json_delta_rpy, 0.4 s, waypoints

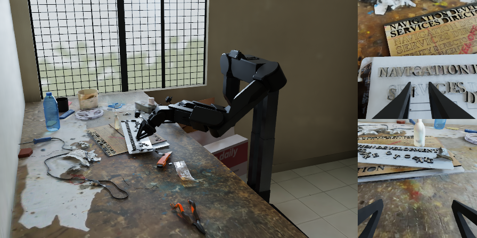R 441 -244 43, 93 -1 -37, -1 -100 1, 99. L 640 3 54, 68 -11 -72, -15 -99 1, 25. Camera 1046 1679 777, -33 -88 -34, -94 35 0

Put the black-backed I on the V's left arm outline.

{"left": {"position": {"x": 2.3, "y": 12.1, "z": -3.9}, "rotation": {"roll": -0.2, "pitch": 0.3, "yaw": 0.3}}}
